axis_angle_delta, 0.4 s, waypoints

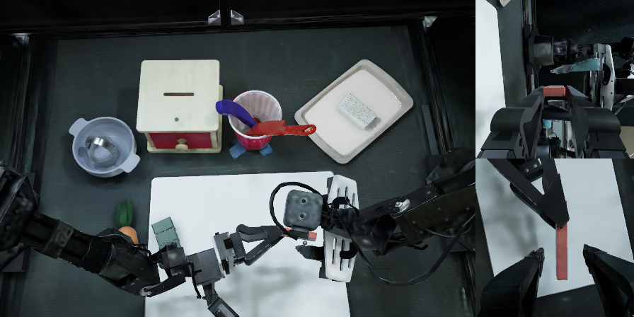R -69 -111 131, 13 53 -84, 98 -20 2, 37. L -70 -71 130, 23 -97 -2, -1 -2 100, 23. Camera -215 -2 866, 35 -1 -94, -4 -100 0

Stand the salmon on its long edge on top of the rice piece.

right position: -0.2 0.7 0.6; rotation: 0.88 0.48 -0.05 1.8; gripper: 3.6
left position: 0.0 0.0 0.0; gripper: 1.3
